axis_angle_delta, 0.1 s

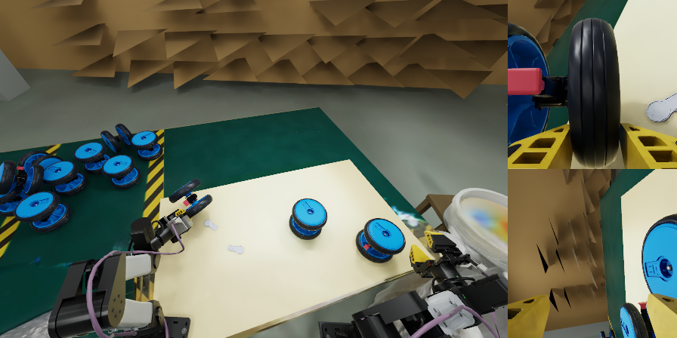R 226 -506 224, 99 3 -15, -15 2 -99, 72. L 345 285 112, 85 -46 -27, -52 -61 -60, 33. Camera -71 19 842, 68 1 -73, 3 -100 2

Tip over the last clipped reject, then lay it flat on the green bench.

right position: 0.0 0.0 0.0; rotation: -0.35 0.49 -0.80 0.1; gripper: 7.2
left position: 0.2 -0.2 1.1; rotation: 0.20 -0.91 -0.35 3.3; gripper: 0.0
